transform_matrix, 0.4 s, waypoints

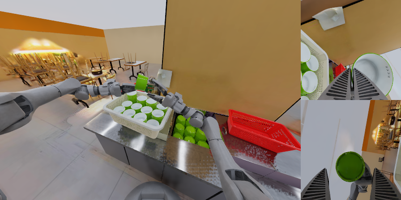R 572 19 488, 46 81 37, 30 25 -92, 119. L 617 116 473, 26 -96 -3, -31 -12 94, 5. Base. Camera 53 24 729, 84 0 -54, 0 -100 0
right matrix: 0.837 0.296 0.460 0.572 -0.533 0.252 0.808 0.019 0.123 -0.921 0.369 0.488; gripper: 0.119
left matrix: 0.913 -0.312 0.264 0.617 0.240 -0.115 -0.964 0.116 0.331 0.943 -0.030 0.473; gripper: 0.005
base: 0.000 0.000 0.000

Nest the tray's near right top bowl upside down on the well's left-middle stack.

right matrix: 0.823 0.297 0.484 0.596 -0.559 0.275 0.782 0.062 0.099 -0.914 0.393 0.508
left matrix: 0.912 -0.312 0.264 0.617 0.239 -0.117 -0.964 0.116 0.332 0.943 -0.032 0.474; gripper: 0.000
